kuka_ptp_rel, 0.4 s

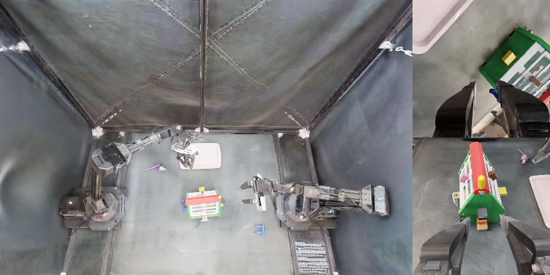R joints -14 -42 64 64 16 -71, 26 -160 194, -3 88 -48, 100 3 -2, 37. L joints 41 25 -5 -35 81 -7, 179 65 123, -53 -26 -81, -42 -75 51, 25. Camera -208 8 1243, 44 -2 -90, 0 -100 3

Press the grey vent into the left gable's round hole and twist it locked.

R: GRIP(37.5)
L: PTP_REL {A1 3.40, A2 -3.02, A3 6.25, A4 5.19, A5 -2.10, A6 18.68}
L: GRIP(25.5)
